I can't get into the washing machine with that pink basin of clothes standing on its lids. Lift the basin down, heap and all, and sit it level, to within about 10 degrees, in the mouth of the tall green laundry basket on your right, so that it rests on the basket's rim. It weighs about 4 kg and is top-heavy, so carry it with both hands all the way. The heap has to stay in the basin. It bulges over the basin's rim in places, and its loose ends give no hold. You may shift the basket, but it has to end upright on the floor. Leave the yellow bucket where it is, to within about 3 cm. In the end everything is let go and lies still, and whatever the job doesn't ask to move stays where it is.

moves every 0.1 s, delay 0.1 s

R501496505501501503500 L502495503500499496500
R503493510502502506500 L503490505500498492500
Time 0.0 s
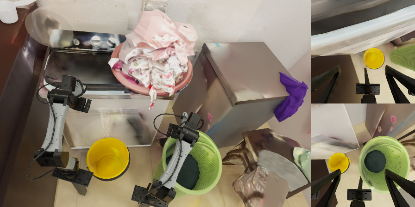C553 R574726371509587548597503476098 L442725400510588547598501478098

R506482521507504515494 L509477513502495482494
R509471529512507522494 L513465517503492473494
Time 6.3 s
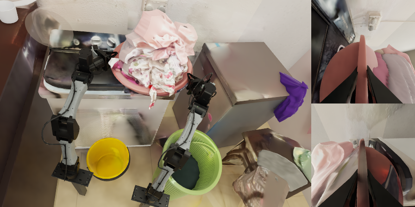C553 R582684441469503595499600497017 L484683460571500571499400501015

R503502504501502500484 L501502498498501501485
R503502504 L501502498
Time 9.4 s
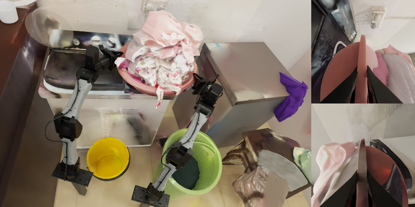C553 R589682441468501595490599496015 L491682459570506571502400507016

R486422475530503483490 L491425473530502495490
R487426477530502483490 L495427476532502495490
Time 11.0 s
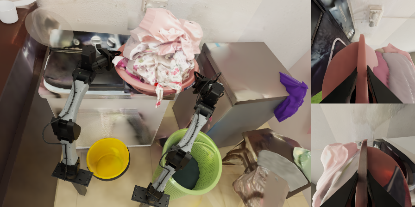C553 R587674436471499596491600498015 L489677454571505570500400507016

R496454495526500484490 L499446494528499496490
R496454495526500484490 L499446494528499496490
R500454490526501484490 L502446491528500495490
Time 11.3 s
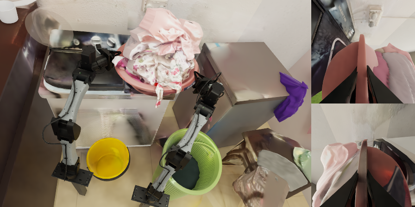C553 R587674436471499596491600498015 L489677454571505570500400507016

R503453485526501484490 L505445488528501495490
R509452472525502483490 L514443480528502495490
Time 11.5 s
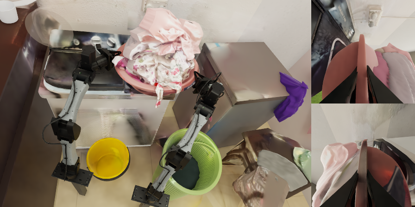C553 R587674436471499596491600498015 L489677453571505570501400507016

R517452459524504483490 L523441472527504494490
R530452441522506483490 L537438460527506493490
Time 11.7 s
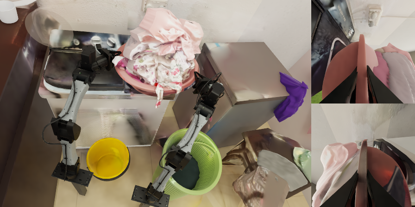C553 R588674434471499596491600498015 L490676453572505569501400506016

R538453430520507483490 L546436453526507492490
R543457425518507483490 L551437449525507491490
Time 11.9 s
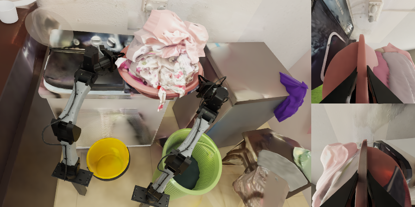C553 R593671425475499597491600499015 L496674448575504566501400506016

R544465427515507484490 L552440450523507490490
R544476435511506486490 L552447455520506490490
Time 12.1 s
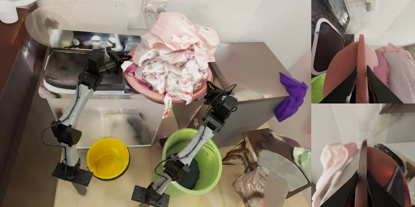C553 R600666411481497598493600502015 L505670439579502562500400502017

R547488443507506488490 L552454460517505490490
R551500449504506491490 L556465467515504490490
